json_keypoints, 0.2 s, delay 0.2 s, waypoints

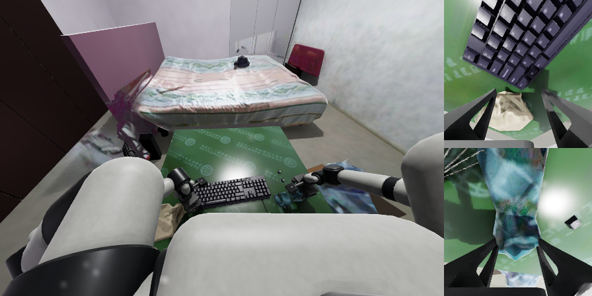R 404 -349 18, 0 -1 -100, 95 32 0, 65. L 327 223 47, 1 -2 -100, -71 -71 1, 83. Base. Camera 63 57 695, 71 1 -71, 1 -100 -1
{"right": {"points": [403.9, -348.3, 137.6, 364.0, -362.6, 17.5, 444.5, -335.6, 17.6]}, "left": {"points": [325.9, 225.4, 167.0, 291.0, 186.2, 47.4, 363.8, 258.9, 46.6]}, "base": [0.0, 0.0, 0.000]}

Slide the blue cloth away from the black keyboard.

{"right": {"points": [403.5, -347.9, 136.6, 353.5, -365.7, 17.1, 451.8, -331.6, 16.1]}, "left": {"points": [326.4, 225.9, 167.3, 291.2, 185.8, 47.8, 364.9, 259.7, 46.9]}, "base": [-0.2, 0.0, 0.000]}
